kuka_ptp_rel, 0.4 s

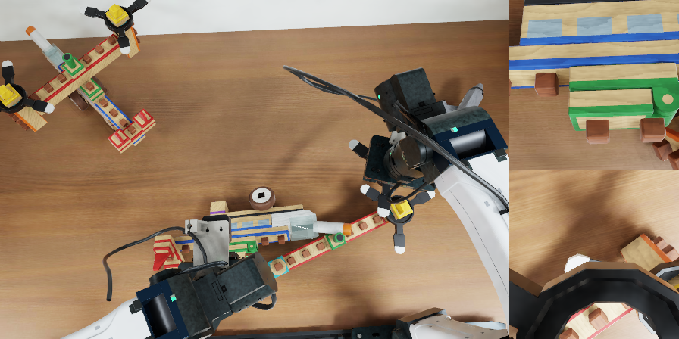R joints 14 81 81 -78 7 29, 273 -205 236, 23 -7 -97, -27 -96 0, 55. L joints -67 61 47 -59 -24 -64, 148 77 167, 48 -10 -87, 0 -99 11, 24. Camera 30 27 893, 36 -1 -93, -5 -100 -1

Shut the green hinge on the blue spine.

R: GRIP(14.3)
L: PTP_REL {A1 -0.61, A2 0.67, A3 -5.26, A4 8.23, A5 -0.13, A6 -1.32}
L: GRIP(24.6)
